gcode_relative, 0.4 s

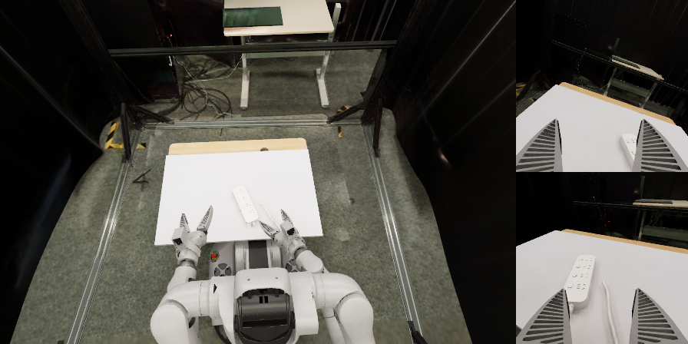R 359 -68 113, 80 37 -47, 42 -91 -1, 103. L 363 246 214, 94 -4 -33, 8 -94 32, 119. Camera -83 10 1294, 50 -2 -87, -6 -100 -1

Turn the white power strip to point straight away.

T1 G91 G1 X1.2 Y70.6 Z-34.8 A-1.2 B2.9 C6.7 S104.2
